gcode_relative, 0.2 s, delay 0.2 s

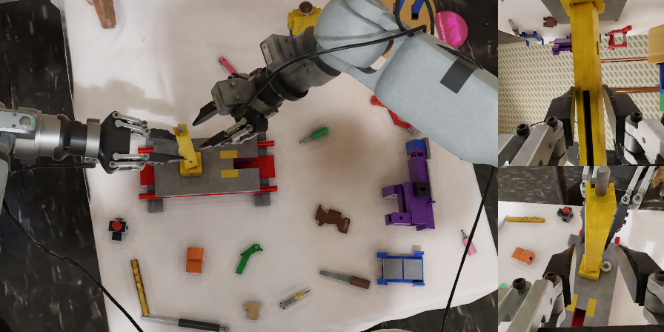R 450 15 203, -5 70 -71, 100 7 -1, 37. L 450 54 151, -27 -92 -28, 96 -27 -2, 24. Camera 107 33 1359, 23 -6 -97, -25 -97 0

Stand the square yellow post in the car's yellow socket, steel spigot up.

T1 G91 G1 X-0.7 Y1.1 Z-0.3 A0.0 B0.0 C0.0 S35.6
T2 G91 G1 X0.0 Y0.0 Z0.0 A0.0 B0.0 C0.0 S0.0
